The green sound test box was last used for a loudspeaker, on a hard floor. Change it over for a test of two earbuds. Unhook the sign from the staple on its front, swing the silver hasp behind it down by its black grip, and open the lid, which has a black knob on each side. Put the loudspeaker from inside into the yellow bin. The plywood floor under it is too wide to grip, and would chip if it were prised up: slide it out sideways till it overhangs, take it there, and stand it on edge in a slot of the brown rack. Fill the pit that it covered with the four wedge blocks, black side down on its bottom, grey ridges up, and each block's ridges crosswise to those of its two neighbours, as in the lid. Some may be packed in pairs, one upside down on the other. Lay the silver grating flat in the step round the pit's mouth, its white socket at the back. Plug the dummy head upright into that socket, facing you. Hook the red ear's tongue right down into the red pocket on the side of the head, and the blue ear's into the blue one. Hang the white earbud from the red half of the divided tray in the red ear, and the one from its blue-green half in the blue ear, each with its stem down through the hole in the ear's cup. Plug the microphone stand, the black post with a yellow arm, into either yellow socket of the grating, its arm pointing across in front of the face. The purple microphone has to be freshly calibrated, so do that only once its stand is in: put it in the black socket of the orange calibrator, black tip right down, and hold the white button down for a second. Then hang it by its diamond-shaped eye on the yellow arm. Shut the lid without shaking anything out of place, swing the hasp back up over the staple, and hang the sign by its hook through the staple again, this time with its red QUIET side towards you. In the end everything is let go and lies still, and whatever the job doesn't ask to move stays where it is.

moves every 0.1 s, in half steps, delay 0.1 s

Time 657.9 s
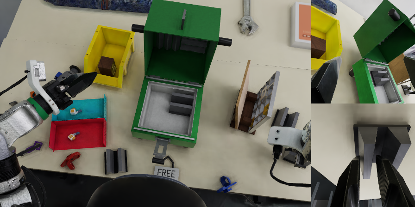C566 R597663284525596490539499592015e574595249 L460619324566518573560430463075e429629253

hold
R502468504500496502490
R505436510
R511402533507486507490
R515388551511476509490
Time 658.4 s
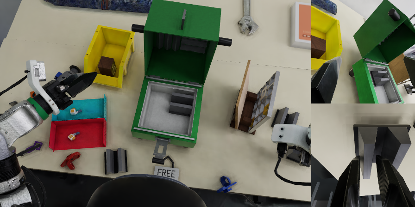C566 R597657285523597490537501593015e575592248 L460619324566518573560430463075e429629253

R498382564515466511490
R478384566515462509490
R450392567513454509490
R436398566513452507490
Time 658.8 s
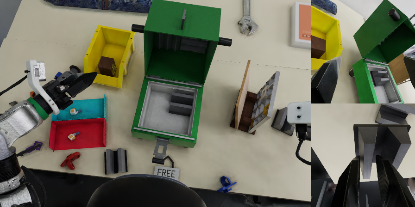C566 R595637296518598501519495598015e573587250 L460619324566518573560430463075e429629253

R417410564512446505490
R403422561512440503490
R388442554510432501490
R374454549508428499490
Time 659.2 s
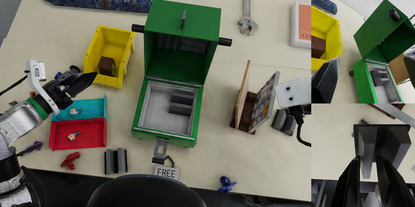C566 R581622307513598512486490598015e569583255 L460619324566518573560430463075e429629253

R365470538504426498490
R360480530502426498490
R361496520498428496490
R359502518500428496490
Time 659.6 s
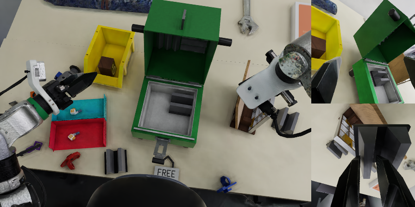C566 R560619313509598517449490585015e565581260 L460619324566518573560430463075e429629253

R361516522500434496490
R366524526504438496490e434490546
R374534533507446493490e424494545
R387544534507452489490
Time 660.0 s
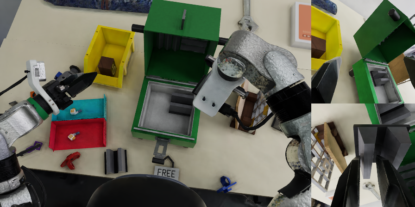C566 R532624317504598518415494553015e554581270 L460619324566518573560430463075e429629253

R389556534509456489490
R395556537515460489490
R421556533515470493490
R440554527514480495490
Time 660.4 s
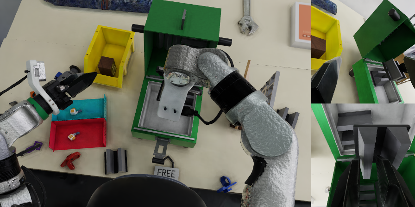C566 R510636321504597523403498525015e539585276 L460619324566518573560430463075e429629253

R476530520510492495490
R489508513508498497490
R501492510
R499492506
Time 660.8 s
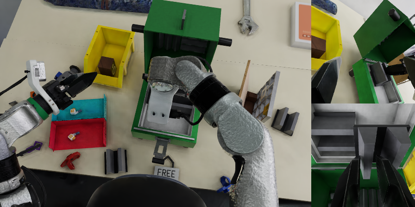C566 R505642324505596527402500519015e533589278 L460619324566518573560430463075e429629253

R496492504
R496492504
R496492504
R496492502
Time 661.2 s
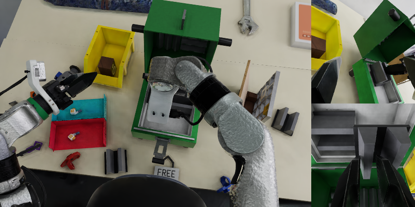C566 R505642324505596527402500520015e533589278 L460619324566518573560430463075e429629253

R498494502
hold
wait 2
R500506498501498508490
R502510498502498518490
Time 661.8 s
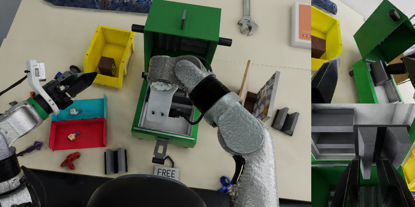C566 R505641324504596528402499519015e533588278 L460619324566518573560430463075e429629253

R501518494500498522490
R495520490500498524490
R489522491500498518490
R492522495501498510490
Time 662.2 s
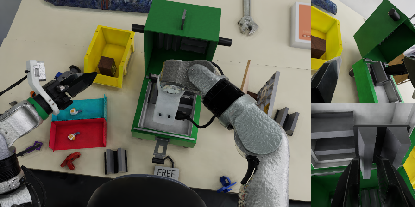C566 R506644324494595529403488519015e539589277 L460619324566518573560430463075e429629253

R496516496
R506510495
R506510497497500494490
R500514498495500486490
